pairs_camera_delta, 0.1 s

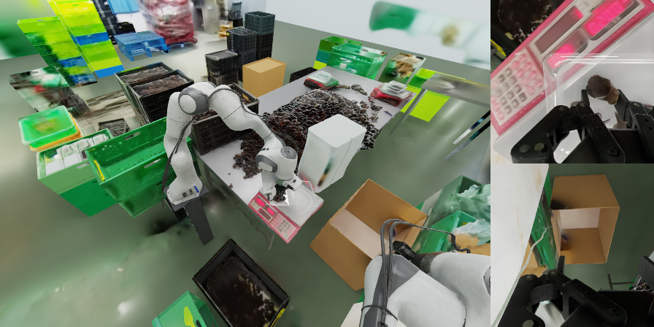R 493 297 532, 37 37 85, -60 -60 52, 87. L 182 188 999, 1 68 73, -3 -73 68, 36. Camera 994, 0 -67 -74

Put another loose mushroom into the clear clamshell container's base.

R: grip=+1 | L: position x=-1 y=-1 z=-1 rotation rx=+0.4 ry=+0.0 rz=+0.1 grip=+8
